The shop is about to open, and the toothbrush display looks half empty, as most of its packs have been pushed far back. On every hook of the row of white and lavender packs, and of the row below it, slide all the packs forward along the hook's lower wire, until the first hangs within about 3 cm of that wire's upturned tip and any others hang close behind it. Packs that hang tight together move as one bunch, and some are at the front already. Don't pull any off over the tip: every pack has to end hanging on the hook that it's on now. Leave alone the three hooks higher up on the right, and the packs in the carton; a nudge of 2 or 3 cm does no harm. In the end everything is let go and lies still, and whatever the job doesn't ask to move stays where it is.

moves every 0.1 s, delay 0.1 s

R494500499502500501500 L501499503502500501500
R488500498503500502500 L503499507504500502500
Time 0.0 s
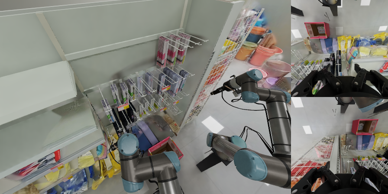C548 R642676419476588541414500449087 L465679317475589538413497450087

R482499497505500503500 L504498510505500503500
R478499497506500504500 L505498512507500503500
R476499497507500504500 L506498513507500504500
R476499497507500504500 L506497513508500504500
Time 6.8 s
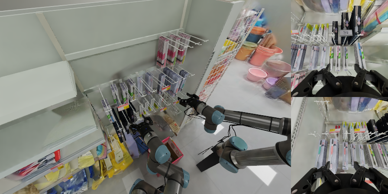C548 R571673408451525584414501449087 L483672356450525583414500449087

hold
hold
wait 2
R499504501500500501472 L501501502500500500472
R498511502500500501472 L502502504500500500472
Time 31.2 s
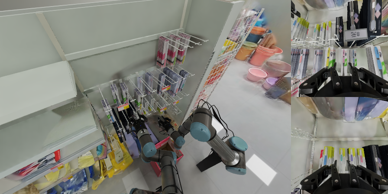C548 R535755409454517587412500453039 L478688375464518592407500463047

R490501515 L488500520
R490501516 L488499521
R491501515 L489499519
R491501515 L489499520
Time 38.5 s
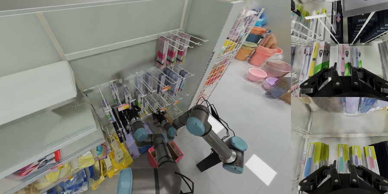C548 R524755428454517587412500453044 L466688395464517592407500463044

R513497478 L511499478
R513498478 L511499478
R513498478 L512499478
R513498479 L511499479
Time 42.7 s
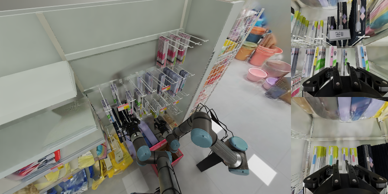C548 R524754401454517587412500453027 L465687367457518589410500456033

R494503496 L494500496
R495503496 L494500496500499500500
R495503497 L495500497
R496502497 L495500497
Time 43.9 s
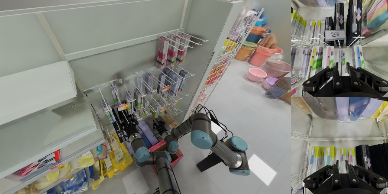C548 R521754399454517587412500453027 L461687364455518588411500455033

R496502497 L496500497
R497502498 L497500498500499500500
R498502498 L497500499
R499502499
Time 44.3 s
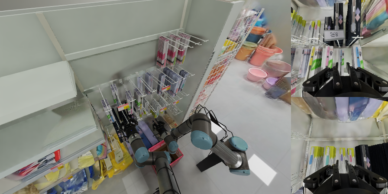C548 R521754398454517587412500453027 L461687364455518588411500454033

R499502499
R499502499
R500502499
hold
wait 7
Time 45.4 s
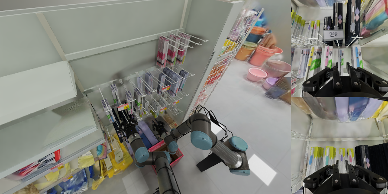C548 R521755398454517587412500453027 L460687364454518587411500454033

R497500505 L498500505
R494500510 L495500510
R491500515 L492500515
R488500518 L490500519
R487500520 L489500520
R489500517 L491500518
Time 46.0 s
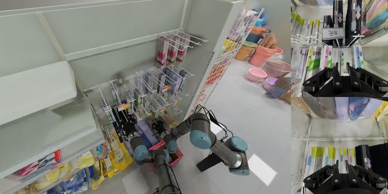C548 R518755401454517587412500453027 L458687367454518587411500454033

R489500518 L491500518
R489500518 L490500519
R488499519 L490500520
R487499520 L489500521
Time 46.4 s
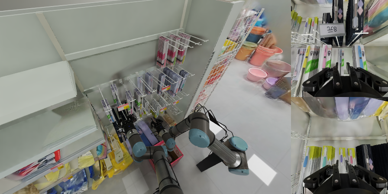C548 R516755405454517587412500453027 L456687372454518587411500454033

R487499520 L489500521
R489500517 L490500518
R489500518 L490500518
R489500518 L490500519
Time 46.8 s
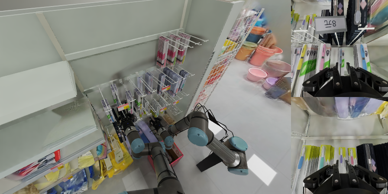C548 R513755410454517587412500453027 L453687377454518587411500454033

R488500519 L489500520
R488500520 L489500521
R487500520 L489500522
R489499518 L490500519
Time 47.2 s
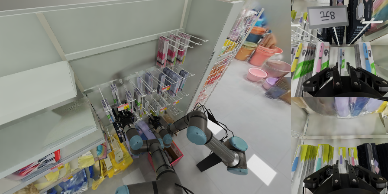C548 R510755414454517587412500453027 L451687382454518587411500454033

R490499516500500500533 L491501519500500501525
R491499515500500500533 L490501519500500501525
R492500514500500500533 L490501520500500500525
R492500514500500500533 L490500521500500500525
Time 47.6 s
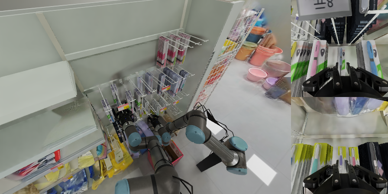C548 R508755418454517587411500453035 L448687386454518587411500454044

R492500514500500500525 L490500522500500500515
R492500514500500500510 L489501522
R492500513 L490501522
R493499512 L491501519
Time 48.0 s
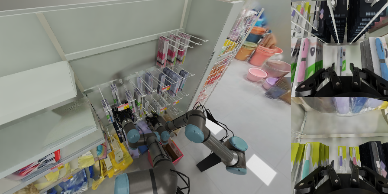C548 R506755421454517587411500454060 L446687391454517587411500453058

R492499512 L491501518
R492499512 L492501516
R492500512 L492500515
R493500512 L493500514
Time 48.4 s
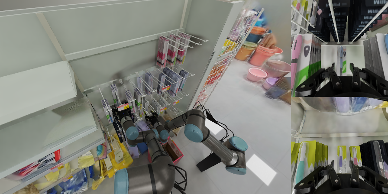C548 R504755423454517587411500454060 L443687396454517587411500453058

R494500511 L494500513
R494500511 L495501512
R495499510 L495501511
R495499509 L496501510
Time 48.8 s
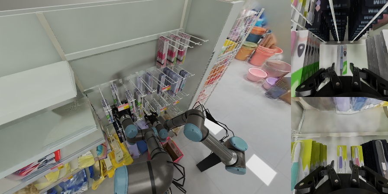C548 R503755426454517587411500454060 L442687399454517587412500453058

R495499508 L496501509
R496500507 L496501508
R496500507 L497501508
R496500506 L497501507
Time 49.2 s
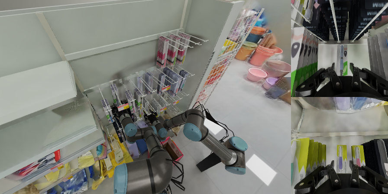C548 R502755427454517587411500454060 L441687401454517587412500453058

R497500506 L497501506
R497500505 L497501506
R497499505 L498501505
R497499505 L498500505
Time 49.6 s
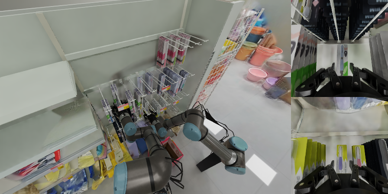C548 R501755428454517587411500454060 L440687402454517587412500453058

R498499504 L498500504
R498500504 L498500504
R498500504 L498501504
R498500504 L498501504
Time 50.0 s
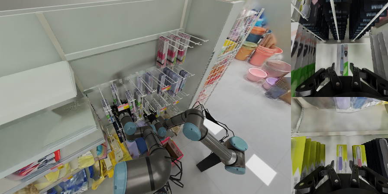C548 R501755429454517587411500454060 L440687403454517587412500453058

R498500504 L499501504
R498499504 L499501504
R498499504 L499501503
R498499504500500500460 L499501503500500500461
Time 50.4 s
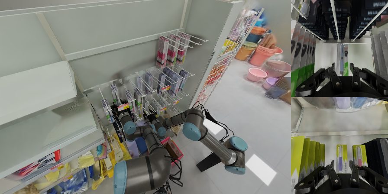C548 R500755430454517587411500454060 L439687404454517587412500453058

R498500504500500500460 L498501503500500500461
R498500503500500500460 L499501503500500500461
R498500503 L499501502
R499500502500500500468 L500500501500500500472
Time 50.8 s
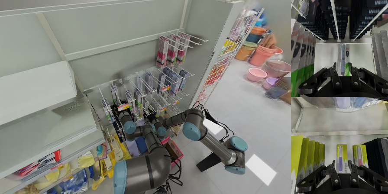C548 R500755430454517587411500454045 L439687405454517587412500453044

R499500502500500500475 L500500501500500500476
R499500502500500500476 L500500500500500500476
R500500501500500499476 L500500500500500500476
R501498500 L501499498
R502497498 L502498496
R504497494 L504498491
R506497490 L507498486
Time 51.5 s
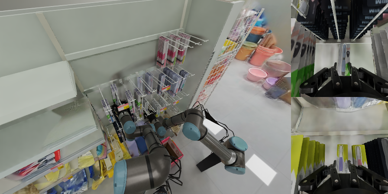C548 R500755430454517587411500454045 L439687404454517587412500453044

R508497487 L509499482
R509497485 L510499480
R510497484 L511499478
R510497484 L511500478
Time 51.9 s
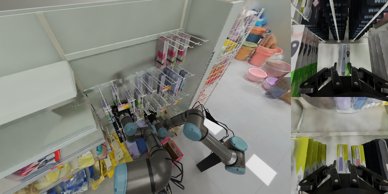C548 R502755427454518587411501454044 L441687400454517587412500453044

R510497483 L512500477
R508497487 L509500482
R507497487 L509499482
R508497487 L510499482
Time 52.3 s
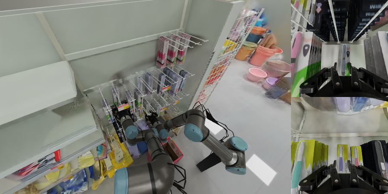C548 R504755423454518587411501454044 L443687395454517587412500453044

R508497486 L510499480
R509497485 L511500479
R509497484 L511500478
R510497484 L512500477
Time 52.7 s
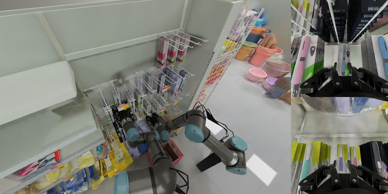C548 R507755420454518587411501454044 L446687391454517587412500453044

R510497484 L512500477
R508497487 L509500482
R508497487 L509500482
R508497487 L509500482
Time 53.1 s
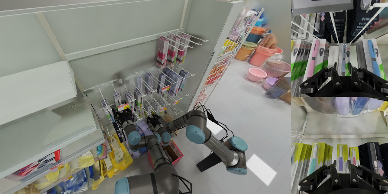C548 R509755416454518587411501454044 L448687386454517587412500453044

R508497486 L510499480
R509497485 L511499479
R509497484 L511499478
R510497484 L512500477
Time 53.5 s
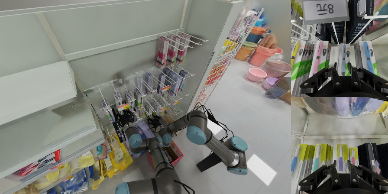C548 R511755413454518587411501454044 L450687381454517587412500453044

R510497484 L512500477
R508497487 L509500482
R505497491500500501514 L506500487500501500514
R503497495500500501513 L504500492500501500512
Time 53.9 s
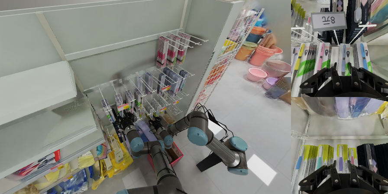C548 R513755409454518587411501454044 L453687376454517587412500453044

R501497498500500501513 L502500496500500500512
R501497499500500501513 L502500498500500500512
R500497500500500500513 L501500499500500500512
R500497500
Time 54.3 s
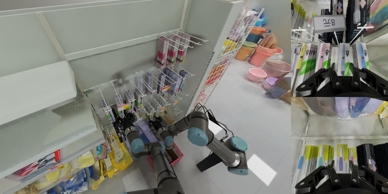C548 R513755409454517587411500454058 L453687376454517587411500454056

R500497500
R500497500
R500498500
R500498500
hold
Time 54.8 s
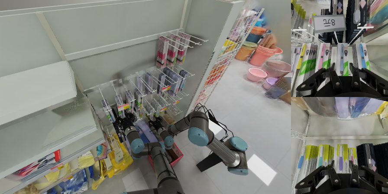C548 R513755409454518587411501454058 L453687375454517587411500454056

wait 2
R503499495 L503500495
R506500490 L506500490
R509500485 L509500485
R510500482 L510500481
R511500480 L511500480
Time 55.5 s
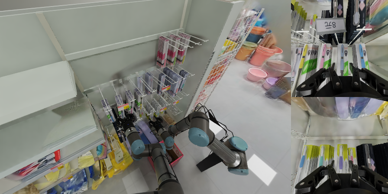C548 R515755406454518587411501454058 L455687373455517587411500454056

R512499479 L511500479
R512499479 L512500479
R513499479 L512500478
R515500487500500501490 L512504481
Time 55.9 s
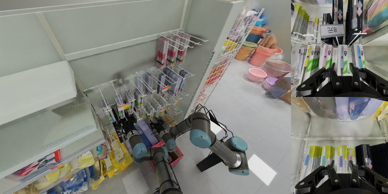C548 R518754401454518587411501454058 L458687368455517587411500454056

R517500495500499501490 L512508484
R519500502500499501490 L512512487
R520500507 L513514489
R521500510500498500494 L513515490500499500500
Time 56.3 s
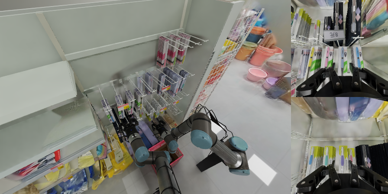C548 R522754400454517587412500453047 L461689364455518587411500454056

R521500512 L513516490
R521500512 L513516490
R521500512500498500500 L513515490
R521500512 L513516492500498500500
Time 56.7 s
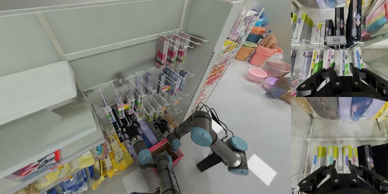C548 R527755403453518586412500452047 L465693362454518587412500453056

R521500512500498500500 L512517494
R521500513 L512519495
R521500513500498501500 L512520496
R522500513 L512520496
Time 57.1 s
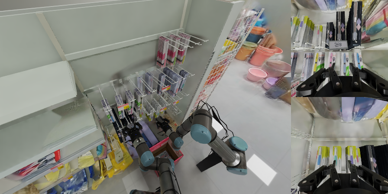C548 R532755406451518586413500451047 L468697360453518586412500452056

R522500512500498501500 L512520496
R522500512 L512521496
R521500512500498500500 L512520497500499500500
R521500512 L511521498
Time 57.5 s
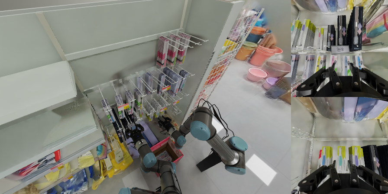C548 R537755409450517585414500449047 L471702359453518586412500452056

R521500512500498500500 L511521499
R521500513 L510521500500498500500
R521500513500497500500 L510521500
R522500513 L510522500
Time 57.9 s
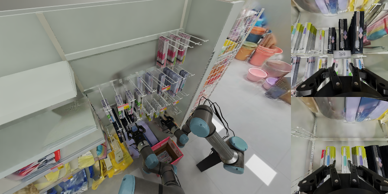C548 R543755412449518584415500448047 L474708359452518586413500451056

R522500512 L510522501
R522500512 L510522501
R521500512500498500500 L510521501
R521500512 L509521502500499500500
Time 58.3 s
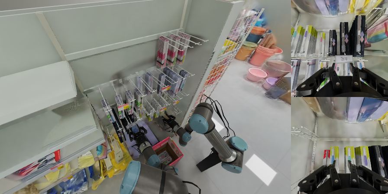C548 R548755415447518583416500447047 L476712359451518586413500451056

R521500512 L508522503
R521500512500498500500 L508522504
R521500512 L508522505500498500500
R522500512500498500500 L508522505
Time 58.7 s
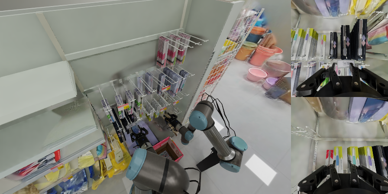C548 R553755417446518582416500445047 L478718360451518585413500450056

R522500513500498501500 L507522506
R522500513500498501500 L507522506
R521500512500498500500 L507522506
R521501512500498500500 L507522507
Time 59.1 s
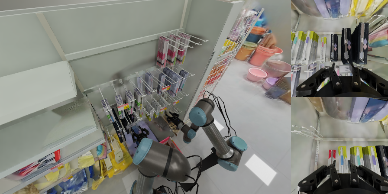C548 R558754421445517582417500444047 L480723361450518585414500449056

R521502512 L506522508
R522502512500498500500 L505521509501499500500
R522502512 L505521510
R522502512500498500500 L505521511
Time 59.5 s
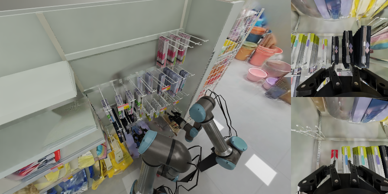C548 R563754424443517581418500443047 L481729364449518584414500449056

R522502512 L505522511500498500500
R522502512500497500500 L505522511
R521502512 L504521511
R516502509 L504521511
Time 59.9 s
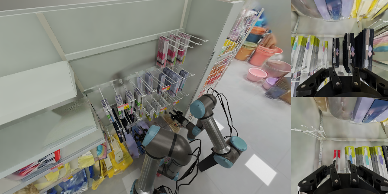C548 R568755427442517580419500441047 L483733366449518584415500448056

R511502506 L503521512
R506501503 L503521513
R503501501 L502521514501499500500
L502521514
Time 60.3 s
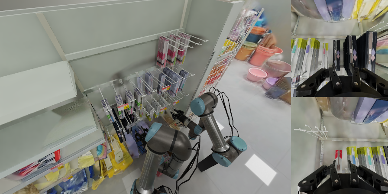C548 R571755428441517579420500440047 L483738369448518584415500447056

L501521514
L501520514500499500500
L501519513
L501515510
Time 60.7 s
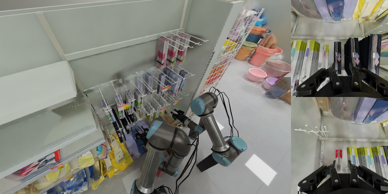C548 R571755428441517579420500440047 L484743372448517583415500447056

L501514509
L502513508500499500500
L502513507
L502513507
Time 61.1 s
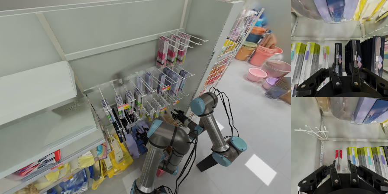C548 R571755428441517579420500440047 L484746374447518583416500447056

L502513506
L502512506
L502511506
L502510505500499500500
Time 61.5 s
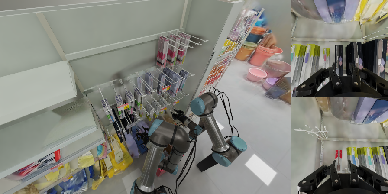C548 R571755428441517579420500440047 L485749376447518583416500446056

L502509505
L501508504
L501508504
L501507503
